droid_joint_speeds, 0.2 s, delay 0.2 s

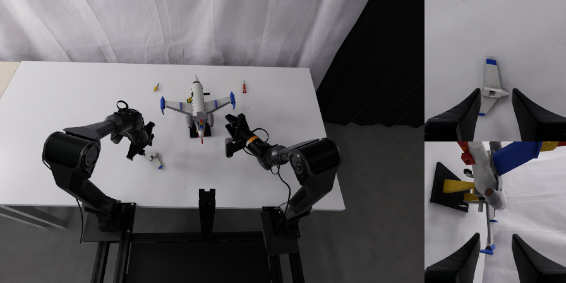R joints 16 95 -21 -15 -56 -80, 330 -101 154, 79 57 -23, 22 9 97, 43. L joints -18 93 -46 -2 44 -81, 256 226 62, 5 -1 -100, 92 -40 5, 42. Camera -191 -29 918, 49 -1 -87, 2 -100 2

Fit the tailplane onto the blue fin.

[0.00, 0.00, 0.00, 0.00, 0.00, 0.00, 0.57, -0.01, 0.00, -0.01, 0.00, 0.01, 0.00, 0.57]
